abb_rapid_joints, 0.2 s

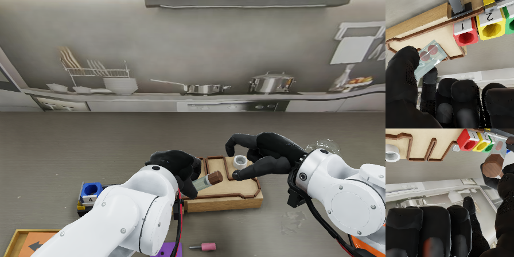R joints -56 -26 30 -111 -9 6 -5, 453 -102 230, -8 80 -59, -99 -10 0, 39, tips -26 -126 178, -26 -183 178, -13 -137 112, 2 -131 102, 13 -132 90. L joints 76 -71 -46 -112 78 33 -45, 444 -14 170, 6 -57 -82, 99 10 1, 22, tips 2 133 182, 0 170 180, 2 139 117, 13 138 107, 27 128 86. Camera 73 -8 682, 73 0 -68, 1 -100 1
T_ROB_R: MoveAbsJ [-56.0,-25.9,30.3,-111.0,-8.9,5.6,-4.8], vmax, fine, tool0;
T_ROB_R: g_MoveTo 39.1;
T_ROB_R: Set_thumb [-26.5,-125.8,178.3];
T_ROB_R: Set_index [-26.5,-182.7,178.5];
T_ROB_R: Set_middle [-13.0,-136.6,112.2];
T_ROB_R: Set_ring [1.5,-130.9,102.4];
T_ROB_R: Set_little [12.8,-132.0,90.2];
T_ROB_L: MoveAbsJ [75.7,-70.5,-46.2,-112.2,77.7,32.8,-44.9], vmax, fine, tool0;
T_ROB_L: g_MoveTo 21.7;
T_ROB_L: Set_thumb [2.2,132.9,182.3];
T_ROB_L: Set_index [-0.1,170.5,179.6];
T_ROB_L: Set_middle [2.1,139.2,117.0];
T_ROB_L: Set_ring [13.1,138.1,106.6];
T_ROB_L: Set_little [26.7,128.3,86.4];

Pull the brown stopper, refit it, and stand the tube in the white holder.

T_ROB_R: MoveAbsJ [-56.2,-26.5,30.3,-111.3,-8.3,6.0,-5.0], vmax, fine, tool0;
T_ROB_R: g_MoveTo 37.8;
T_ROB_L: g_MoveTo 0.0;
T_ROB_L: Set_thumb [2.1,132.8,182.3];
T_ROB_L: Set_index [-0.2,170.6,179.7];
